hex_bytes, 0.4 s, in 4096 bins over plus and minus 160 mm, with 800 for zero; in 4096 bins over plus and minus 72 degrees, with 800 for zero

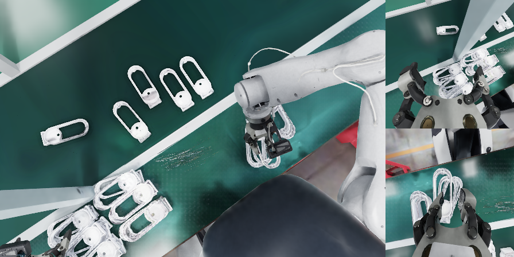R 222 1078 111, 22 80 -55, -93 0 -37, 36. L -402 953 -143, -14 59 79, 98 -3 20, 121. Camera 1196, 0 99 16, 100 0 0

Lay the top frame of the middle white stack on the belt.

7CB7FF84C800800800C4A800800800800800800000
